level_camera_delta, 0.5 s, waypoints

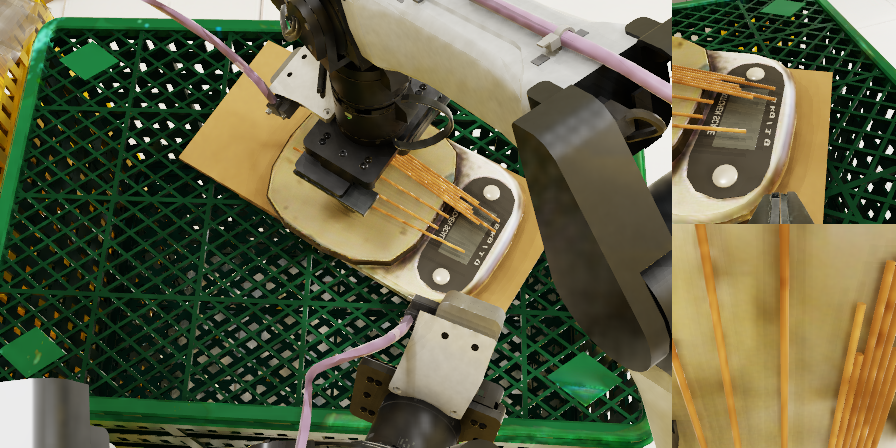R -8 681 334, 1 100 -1, 58 0 82, 76. L 52 650 182, 37 39 84, 92 -1 -40, 0. Camera 737, -6 92 38, 100 6 0

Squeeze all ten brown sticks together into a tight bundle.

R500501499500500500476 L500500500
